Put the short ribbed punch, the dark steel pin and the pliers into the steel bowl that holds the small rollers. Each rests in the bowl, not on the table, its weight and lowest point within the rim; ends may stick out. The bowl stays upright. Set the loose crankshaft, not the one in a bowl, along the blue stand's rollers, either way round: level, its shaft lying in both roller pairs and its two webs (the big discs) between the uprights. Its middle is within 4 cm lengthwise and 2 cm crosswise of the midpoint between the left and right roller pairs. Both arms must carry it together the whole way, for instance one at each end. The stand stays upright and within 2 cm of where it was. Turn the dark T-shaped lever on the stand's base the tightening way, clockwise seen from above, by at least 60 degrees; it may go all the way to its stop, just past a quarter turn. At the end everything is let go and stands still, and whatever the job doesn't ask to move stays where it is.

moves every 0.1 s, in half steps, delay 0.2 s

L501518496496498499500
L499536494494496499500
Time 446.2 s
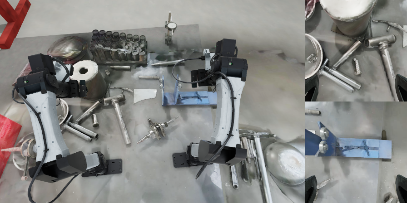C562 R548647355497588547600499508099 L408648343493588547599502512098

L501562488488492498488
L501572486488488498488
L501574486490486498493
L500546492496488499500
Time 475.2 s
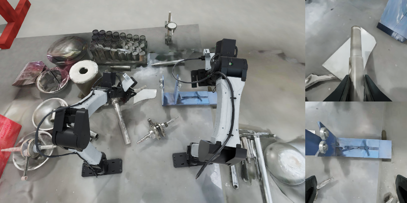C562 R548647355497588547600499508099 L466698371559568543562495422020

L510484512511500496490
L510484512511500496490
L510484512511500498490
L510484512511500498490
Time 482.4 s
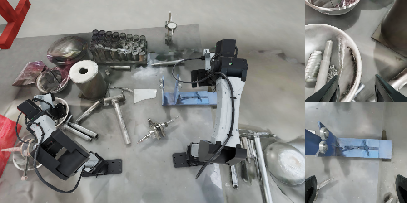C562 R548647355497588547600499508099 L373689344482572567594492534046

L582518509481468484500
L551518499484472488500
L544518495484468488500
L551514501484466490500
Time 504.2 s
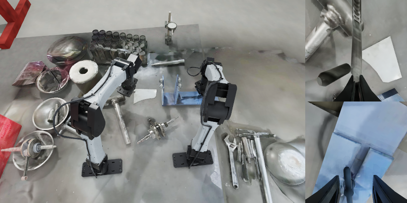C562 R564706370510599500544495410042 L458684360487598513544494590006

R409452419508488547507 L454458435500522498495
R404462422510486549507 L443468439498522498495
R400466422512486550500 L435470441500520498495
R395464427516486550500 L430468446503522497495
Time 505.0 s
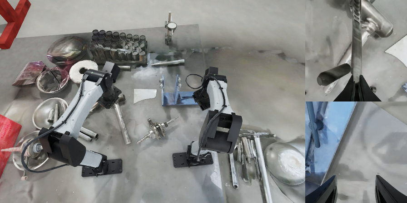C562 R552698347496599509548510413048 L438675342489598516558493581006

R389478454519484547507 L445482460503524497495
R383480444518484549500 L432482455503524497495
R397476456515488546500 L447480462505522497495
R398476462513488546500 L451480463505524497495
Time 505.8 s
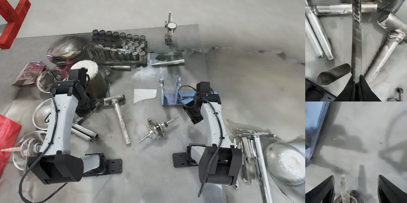C562 R536699334483596520554526420055 L416673330491598515567494574006

R419488479503492542500 L449486469507530495495
R419496477502490539500 L434486465507528497495
R427490478502490537500 L456486476507526497495
R434486484503492535500 L458488487509530498495
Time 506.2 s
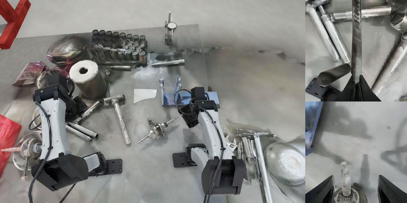C562 R531700332479595522554530422055 L404673324493599515572495570006

R439486489501492535500 L448492493509532498495
R441490488501492535500 L432494494511530498495
R444486486499490533500 L422496504510530500495
R445484482497490532500 L421496518514534501495
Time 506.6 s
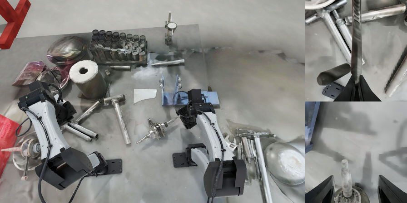C562 R529702332478594524553533422055 L395675319496599512577495563006

R446480482497488532500 L419496526518532504495
R447480481497490532500 L419502536518532504495
R449480481497490532500 L418504542519530506495
R449480481497490532500 L416506548519530506495
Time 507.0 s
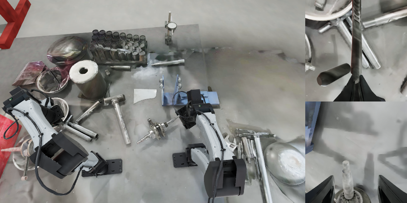C562 R528702332477594525553533422055 L382678318500599511583494555006

R447480479497488532500 L438498540519522506495
R447480479497488532500 L437500544517520506495
R447480479497488532500 L434504549517520506495
R449480479497488532500 L421512555517520506495
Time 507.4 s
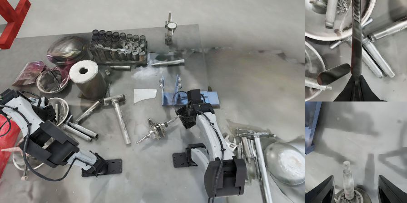C562 R528702333477594525552534422055 L372683321501599512589493546006

R450480477497488532500 L437508546517516506495
R450480477495488532500 L439512544517516506495
R450480477495488532500 L439516544517516506495
R450480477495488532500 L430524549518516504495
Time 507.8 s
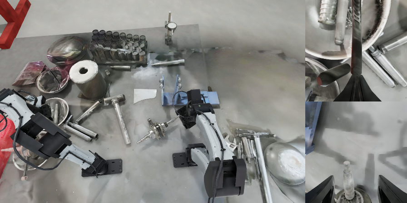C562 R528702333477594525552534422055 L363689325503599511592493539006

R450480477495488532500 L428536548518516504495
R450480477495488532500 L433540547518516504495
R451480479498490530500 L442530543517514506495
R457482483499490526500 L453536539517512506495
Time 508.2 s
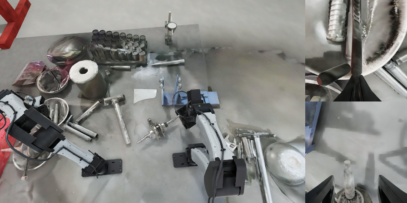C562 R527702332475594525552535422055 L354698330504599511594492533006

R462484488499492524500 L460546536517508506495
R464488488497492522500 L467542532517506506495
R466490489497492522500 L479536524516504503495
R466490489496492520500 L486526519514502501495
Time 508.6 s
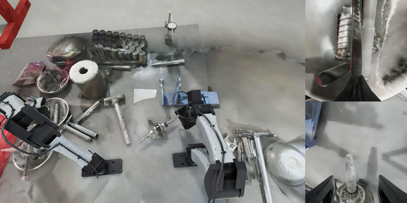C562 R526701332472593525552537423055 L349708333503599512596493528006

R468490489496492520500 L488510518516502501528
R468490489496492520500 L490500518514502501528
R467490491498492520500 L495500515513502499520
R467490491498492520500 L497498514511502498500
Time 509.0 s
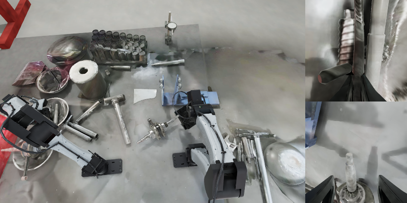C562 R526701331472593525552537423055 L347710333502599514596494528032

R467490491498492520500 L499498512511502498500
R467490491498492520500 L502498511509500496500
R469490491498494520500 L502482509509500496500
R469490491498492520500 L503464507509500496500
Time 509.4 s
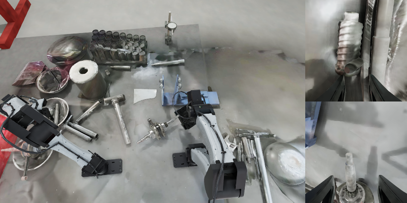C562 R526701331472593525552537423055 L347710334501599515596495528032

R471490492498494518500 L510436502509502496500
R473490492499494516500 L515408499511506498500
R475492493499494516500 L515406497512506501500
R475492493499494516500 L539408490514512503500
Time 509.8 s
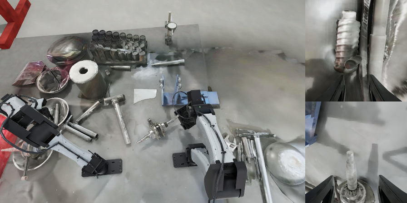C562 R525701331470592525552537423055 L348705333503599514596494527032

R475492493499494516500 L561416484515518505500
R475492493499494516500 L562436487516516503500
R475492493499494516500 L574448487516520503500
R477492493497494514500 L578458490516524503500
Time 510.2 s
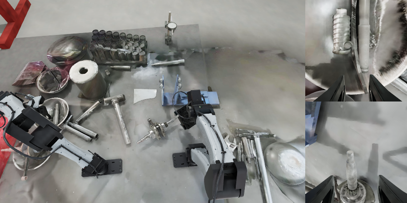C562 R524700331469592524552538423055 L354695329500599517598497521032

R483494494498496510500 L575464493516524503500
R489496496499498506500 L576466500519526508506
R490496498 L580474499521528508506
R492496498 L589482494521530508500
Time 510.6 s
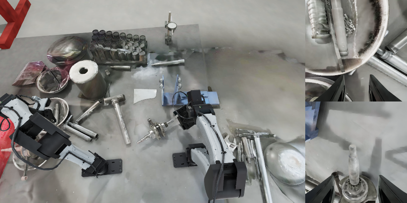C562 R523700331465591524551539424055 L364693325500598518599498513035

R494496499 L560480505519524508500
R494496499 L558480508519524508500
R494496499 L564484507519526508500
R494496499 L586488498519530506500
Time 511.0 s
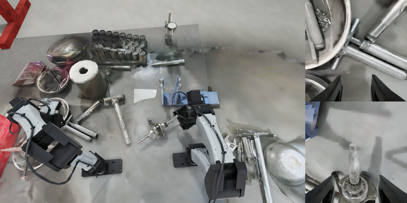C562 R523700331465591523552539424055 L375692322498598521600501501038

R494496499 L567484502519524506500
R494496499 L565482504521524507505
R494498499 L571488501519524506505
R496498499 L589492494517528506500
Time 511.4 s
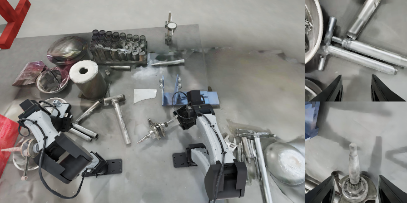C562 R522700330465591523551540424055 L386692319497597525599506490040

L567488500518522504500
L566488498516522503500
L575494493514524501500
L595496487514528503500
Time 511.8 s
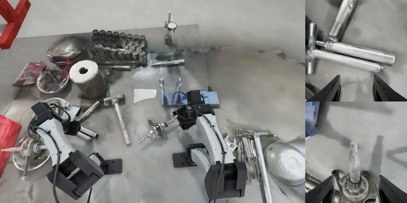C562 R522700330464590523551540424055 L397692317495595530597511480042

L573492491512520501500
L570494488512518501505
L573498485510518502505
L588502480510522502500
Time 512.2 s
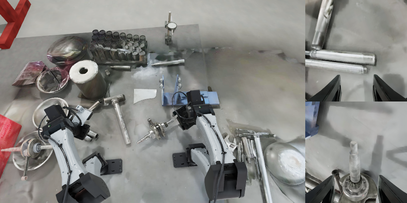C562 R522700330464590523551540424055 L411691314497593535592517465045

L565496483510514502500
L561496482508508502500
L565500481506508501500
L583502477508514502500
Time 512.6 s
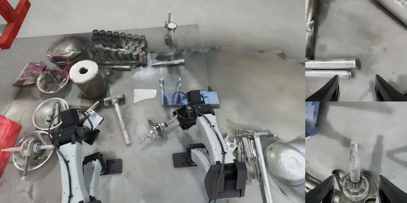C562 R522700330464590523551540424055 L421691311498592540587521455046

L555498481506502499500
L549500482506496501505
L553500483507494504505
L574500479511506504500
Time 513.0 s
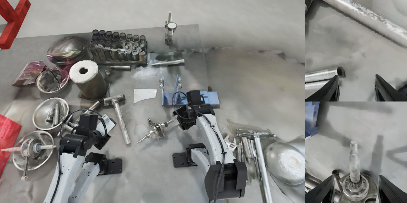C562 R522700330464590523551540424055 L433692308501591541579524443048

L544498487510492500500
L539498492510484500500
L546498493512488501500
L573498485512504502500
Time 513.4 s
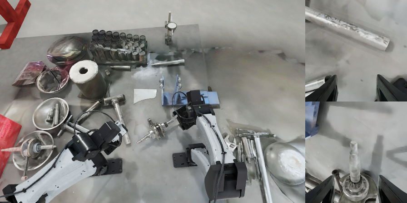C562 R522700330464590523551540424055 L445693304504590543570528435051

L553494493511496498500
L560488498514496493505
L574484499515500489505
L591484493514510491500
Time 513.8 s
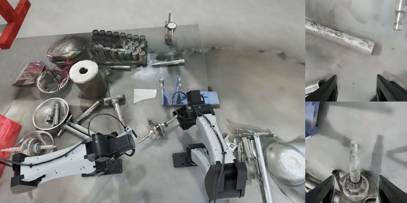C562 R522700330464590523551540424055 L454695300500590544562535430053

L591488493512510492500
L583486495510508490500
L572486497509508488500
L564482497507506487500
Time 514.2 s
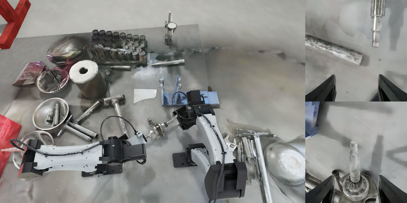C562 R522700330464590523551540424055 L465697298500588548553540426055

L547484498506504489500
L540490502504502489500
L534494505504502491500
L531496507504502491500
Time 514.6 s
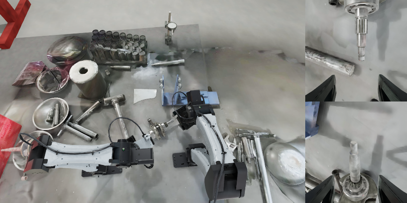C562 R522700330464590523551540424055 L472697297503587550551541425055

L529498506504504493500
L525496505504504493500
L521500508501504494500
L516504512501502494500
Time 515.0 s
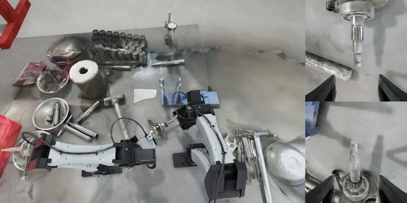C562 R522700330464590523551540424055 L475698297505586550551541424055

L512506511
L507504508
L505502505
L505500503
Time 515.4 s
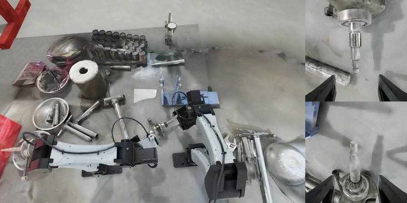C562 R522700330464590523551540424055 L476699298506586551550541424055

L503500503
hold
hold
hold
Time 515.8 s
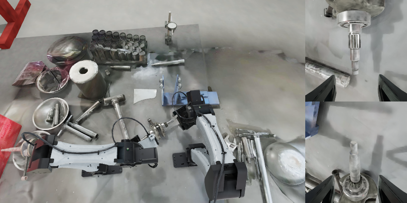C562 R522700330464590523551540424055 L477699298507586551550541424055

hold
hold
hold
hold
hold
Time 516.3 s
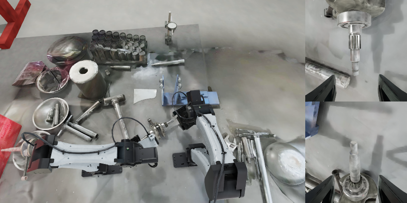C562 R522700330464590523551540424055 L477699298507586551551541424055

R495510503 L501508506
R491520506 L499518512
R483540513 L501534523
R478558516 L507544526
R485552515 L512534521
R488544520 L519532516499506496500
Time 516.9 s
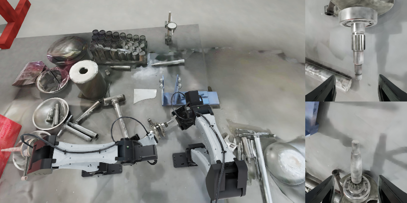C562 R519703330463590522552540424055 L475703302505586551552542425055

R489538522504504499500 L521528515499506496500
R490534518 L516528512499504496500
R493536513 L515528507497504497500
R498532512 L515524505497504495500
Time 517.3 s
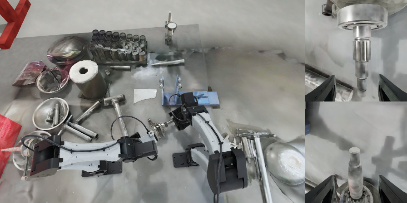C562 R517709332462590521552539424055 L476708305505585552551543425055

R498532508 L516522503497504497500
R501530506 L514520501
R501530504 L512518501
R502524502 L511514498
